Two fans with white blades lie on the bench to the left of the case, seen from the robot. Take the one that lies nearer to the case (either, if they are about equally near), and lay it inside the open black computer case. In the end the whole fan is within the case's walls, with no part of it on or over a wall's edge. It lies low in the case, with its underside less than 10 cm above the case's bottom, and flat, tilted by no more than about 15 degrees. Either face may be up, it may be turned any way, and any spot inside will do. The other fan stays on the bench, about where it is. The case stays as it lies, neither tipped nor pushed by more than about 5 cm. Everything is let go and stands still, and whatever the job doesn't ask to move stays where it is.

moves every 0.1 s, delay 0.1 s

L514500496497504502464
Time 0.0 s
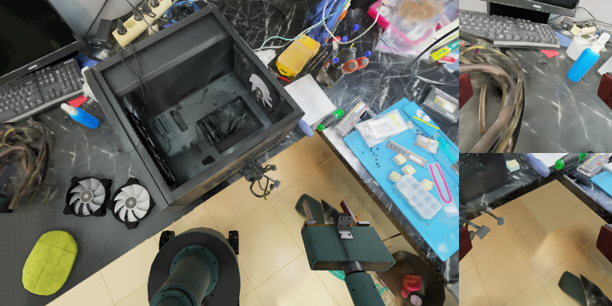C576 R557631250501561579600499499087e568629135 L345627270499536593595471512086e356635138

L528501492494508505464
L540500488491514508477
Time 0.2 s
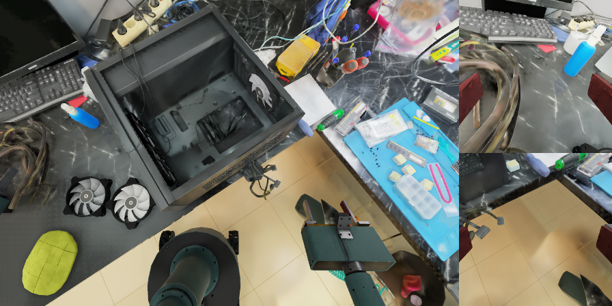C576 R557631250501561579600499499087e568629135 L351628268503540592597475507056e356635140

L549501485487519510494
L549500485486521511500
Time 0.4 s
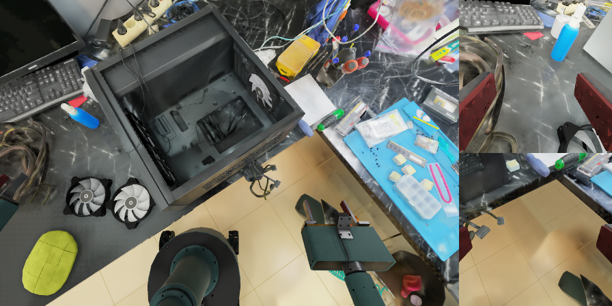C576 R557631250501561579600499499087e568629135 L364628264515552584598484493051e355638148

L547499486486521512500
L544499486486521513500
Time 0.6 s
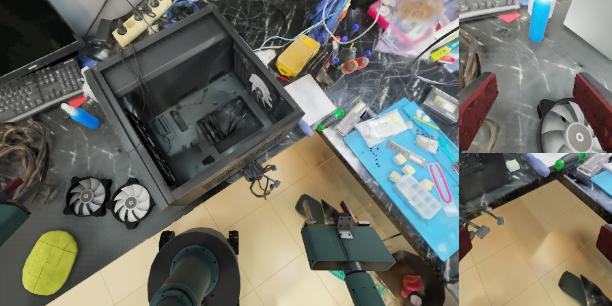C576 R557631250501561579600499499087e568629135 L374628261523562575597490479051e354640161

L542498487487522512500
L542499488487522512500
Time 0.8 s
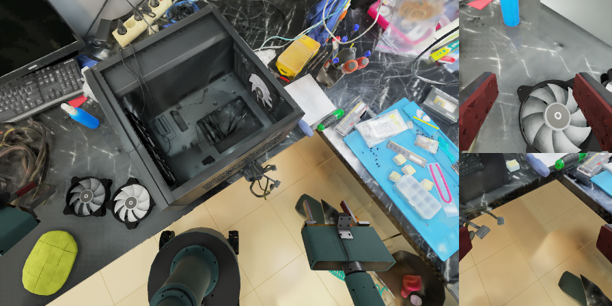C576 R557631250501561579600499499087e568629135 L383628258528571565593495464051e355640175

L542500489487521513500
L543503489486521513500
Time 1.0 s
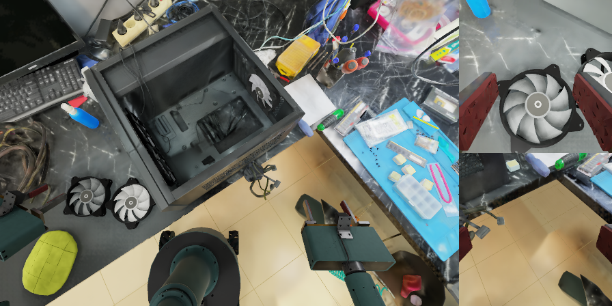C576 R557631250501561579600499499087e568629135 L392628255531580552587499450051e359637188

L545506488486522512500
L546513488487521511500e537485526
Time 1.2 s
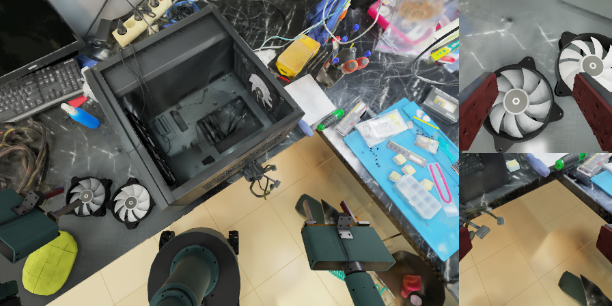C576 R557631250501561579600499499087e568629135 L402630253531587539577501437051e366634196

L547520489487520512500e536487515
L539526492491513508500
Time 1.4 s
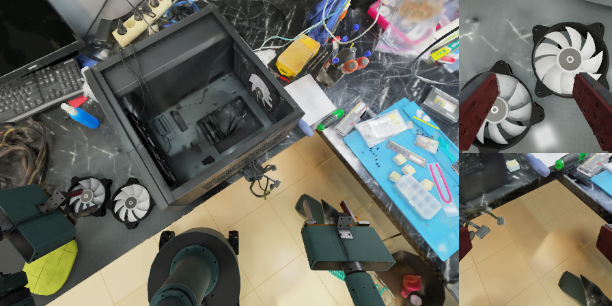C576 R557631250501561579600499499087e568629135 L410634250529591528570500428051e371632198

L530529496495506504500
L518529498497502503500
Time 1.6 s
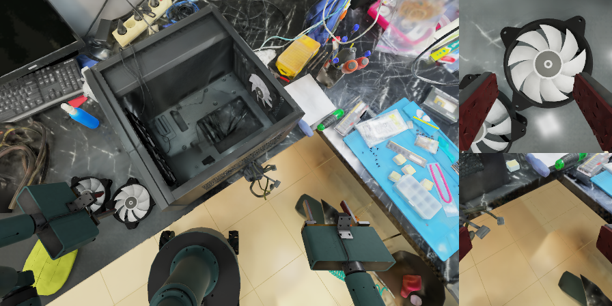C576 R557631250501561579600499499087e568629135 L417639250528593524566500425051e374632198

L511526499
L505515499
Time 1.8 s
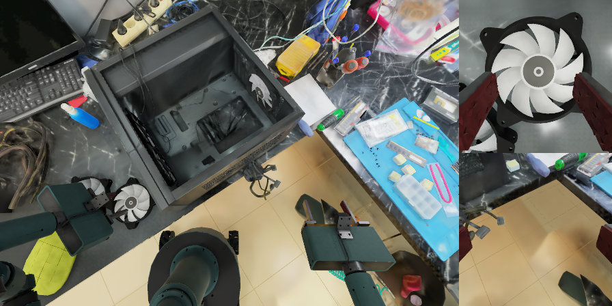C576 R557631250501561579600499499087e568629135 L421644250527593523565500424051e373633195

L499505500
L498502500
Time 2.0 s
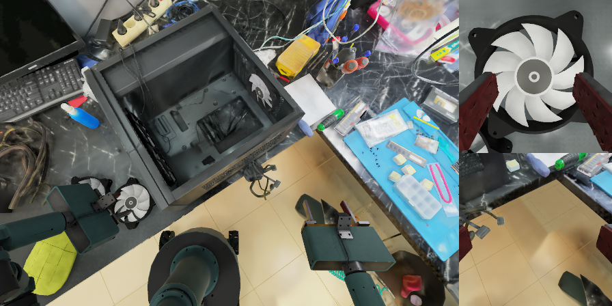C576 R557631250501561579600499499087e568629135 L421645250527594523565500424051e373633195

L498502500e502501496
L498502500
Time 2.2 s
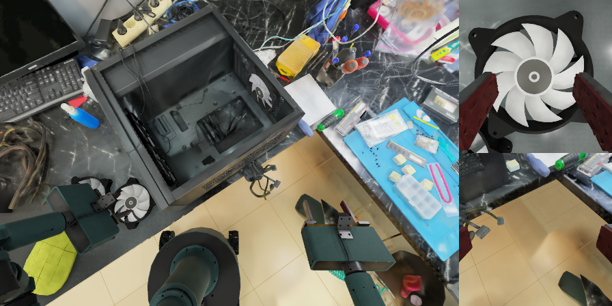C576 R557631250501561579600499499087e568629135 L421645250527594523565500424051e373633194

L498502499
hold
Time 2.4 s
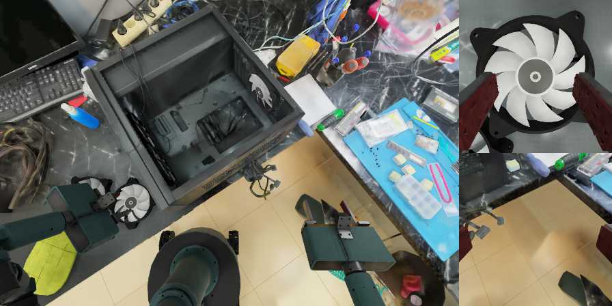C576 R557631250501561579600499499087e568629135 L421645250527594523565500424051e374633194

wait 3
L502507502
L504515503
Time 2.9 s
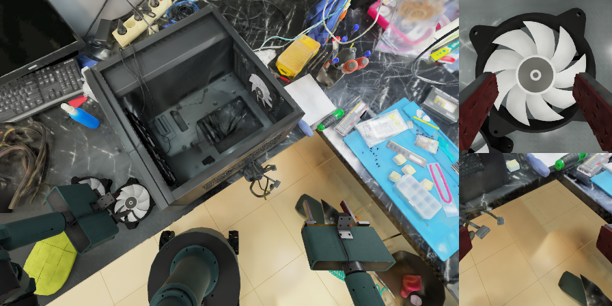C576 R557631250501561579600499499087e568629135 L421646250527593523566500424051e373633193

L503517502
L501517501
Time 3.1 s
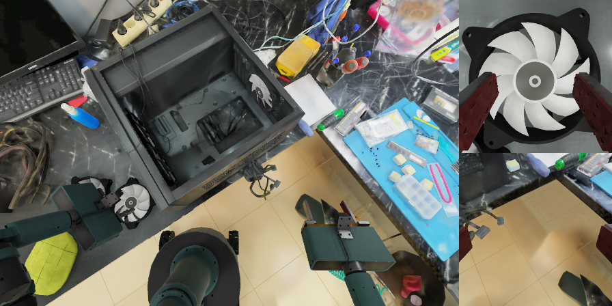C576 R557631250501561579600499499087e568629135 L422651251527594523566500424051e372634192

L500514500500501499500
L500512500e501503487
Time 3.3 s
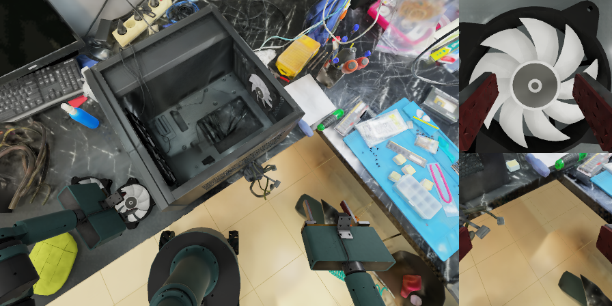C576 R557631250501561579600499499087e568629135 L421654251527593523565500424051e371635190

L500509500e505502488
L500507499
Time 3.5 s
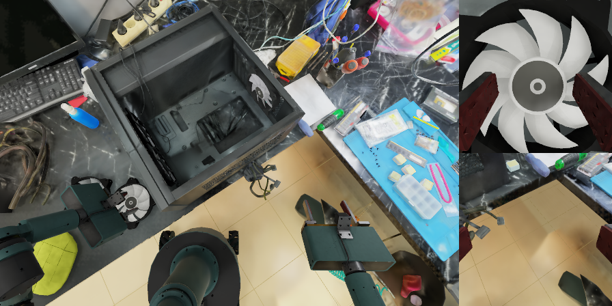C576 R557631250501561579600499499087e568629135 L421655251528593523565499424051e371636188

L500504500
hold
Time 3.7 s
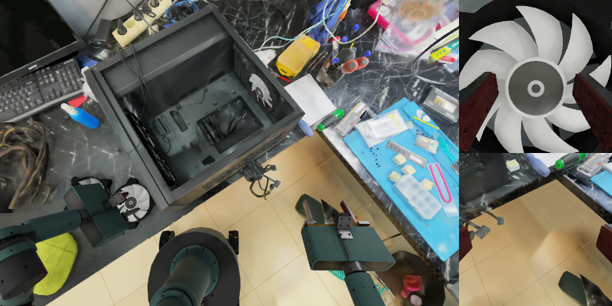C576 R557631250501561579600499499087e568629135 L422656251528593523565499424051e371636187

L500500500500500500460
L500500499500500500460
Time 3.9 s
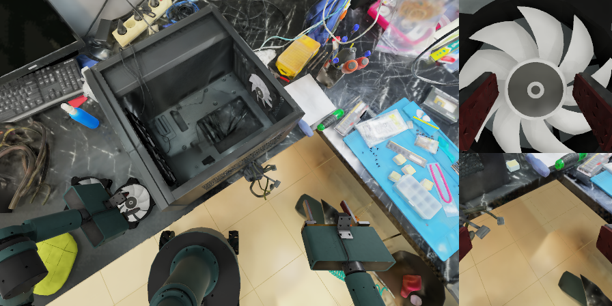C576 R557631250501561579600499499087e568629135 L422656251528593523565499424041e371636187

L499500499500500501460
L499499500500500500460
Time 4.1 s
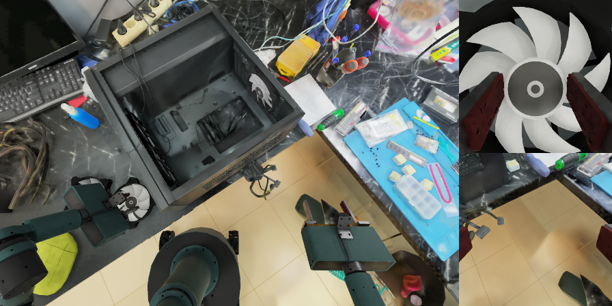C576 R557631250501561579600499499087e568629135 L422655251528593523565499424041e371636187

L500500500500500500460
hold
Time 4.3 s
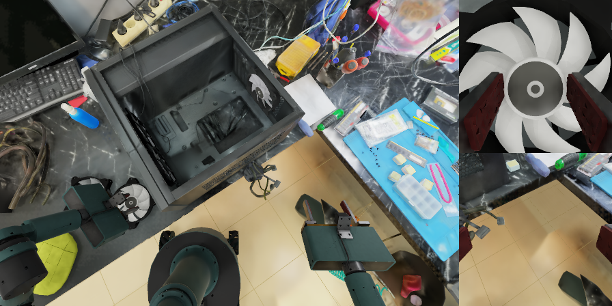C576 R557631250501561579600499499087e568629135 L422656251528593523565499424041e371636187

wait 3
L502490500
L505480499
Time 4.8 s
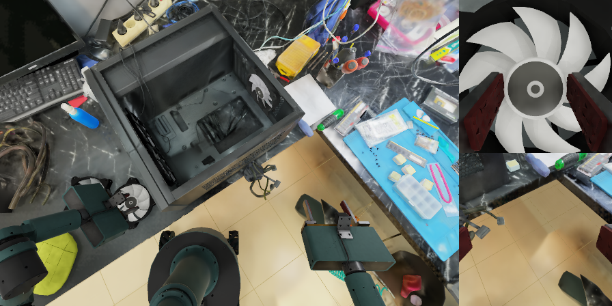C576 R557631250501561579600499499087e568629135 L422654250527594522565499424041e373635189

L506466501
L504456502
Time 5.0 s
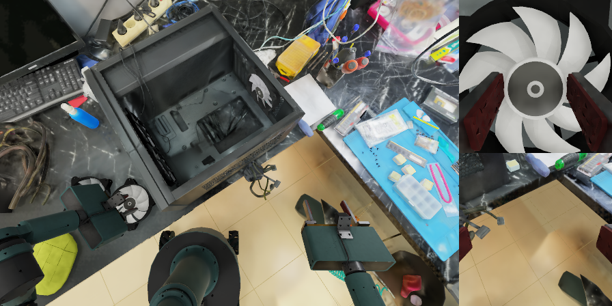C576 R557631250501561579600499499087e568629135 L422649250526594522565499424041e376633191

L503446503
L501440504e538472530
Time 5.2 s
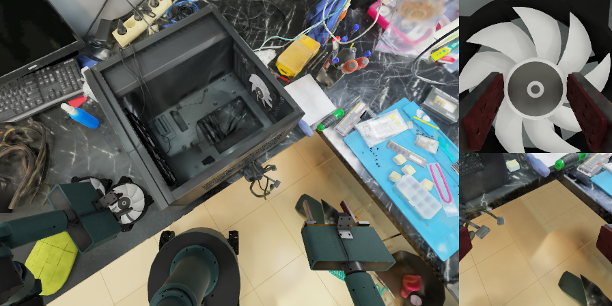C576 R557631250501561579600499499087e568629135 L422638251526594522565500424041e382629197

L501437504501499499490e540465531
L501437504
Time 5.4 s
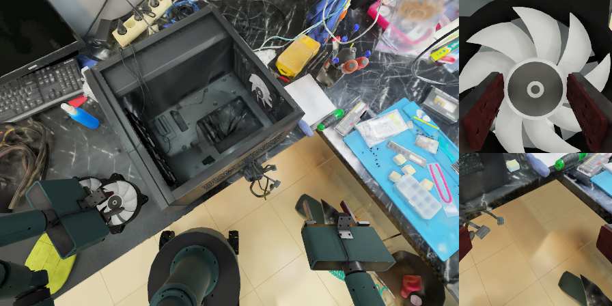C576 R557631250501561579600499499087e568629135 L423625251526594522565499424041e390622204

L503437506501498500490
L504438507
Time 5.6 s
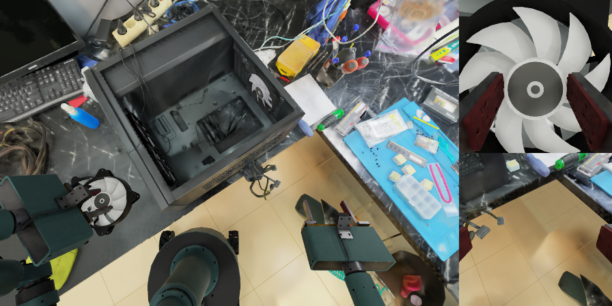C576 R557631250501561579600499499087e568629135 L423609252526594523567500426041e399610212

L516446516501499500490
L529453525501498499490
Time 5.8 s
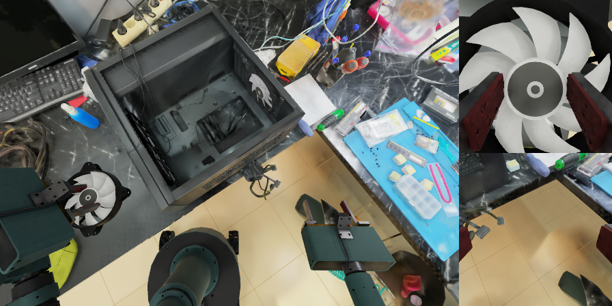C576 R557631250501561579600499499087e568629135 L427599256526594523568500426041e404601217

L539471533
L545487537500499500490
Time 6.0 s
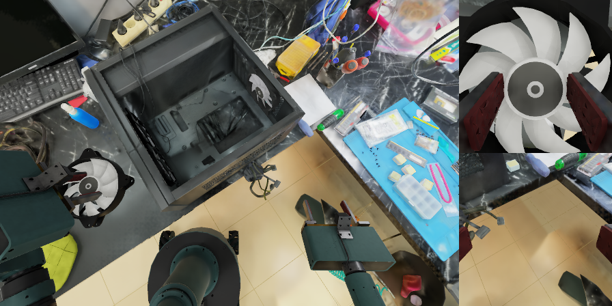C576 R557631250501561579600499499087e568629135 L434594262526593525568500427041e406595219

L547496538500498500490
L547497538e501473514
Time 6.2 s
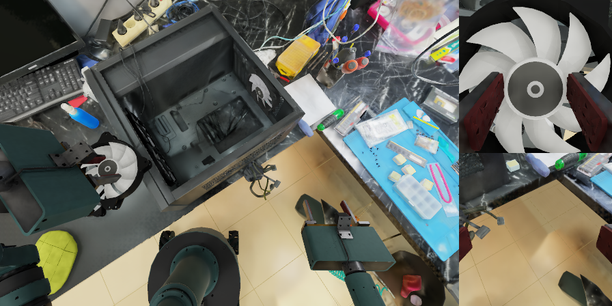C576 R557631250501561579600499499087e568629135 L446594272526594524569500428041e408588222

L547498538e499469517
L546497539501499500490
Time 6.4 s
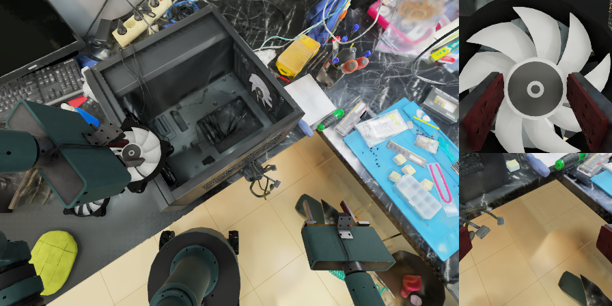C576 R557631250501561579600499499087e568629135 L456594280525594524570500428041e408581225

L545503538
L546506537501499500490
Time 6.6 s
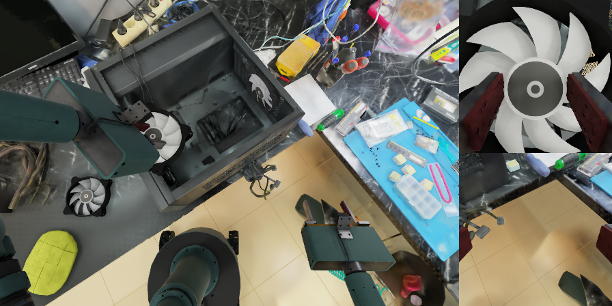C576 R557631250501561579600499499087e568629135 L463595286525594525570500429041e409575226

L533526528
L521543518e496496505
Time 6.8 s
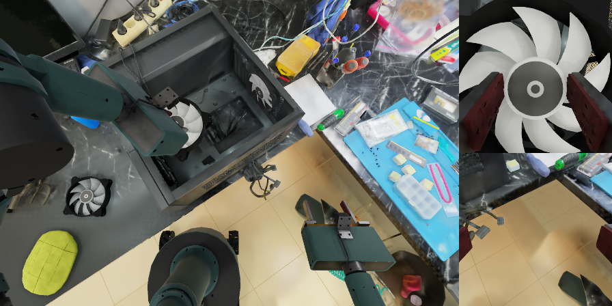C576 R557631250501561579600499499087e568629135 L471598292525593526570500429041e409569228

L510555508e493520502
L502560503
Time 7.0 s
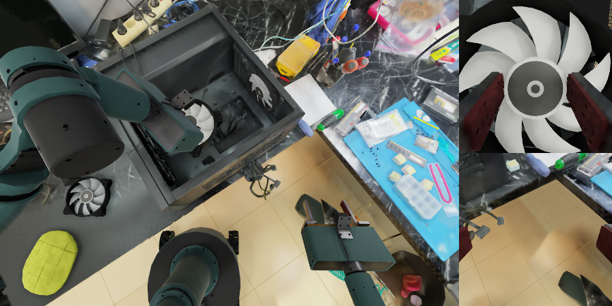C576 R557631250501561579600499499087e568629135 L474611294525594525570501429041e408572228

L499561500
L499559499
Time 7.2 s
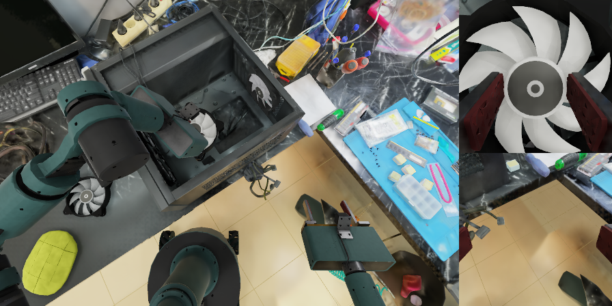C576 R557631250501561579600499499087e568629135 L474623295525594525571500429041e407579227

L499551499
L500545499
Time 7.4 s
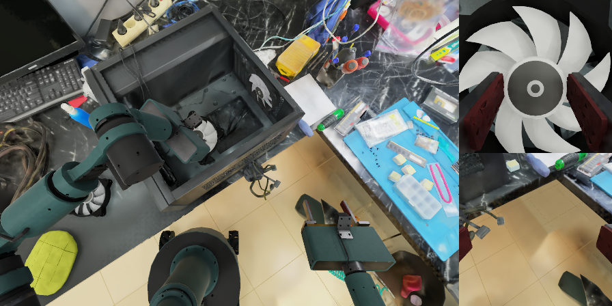C576 R557631250501561579600499499087e568629135 L474637294525594525571500429041e406585225

L500536500
L500530500
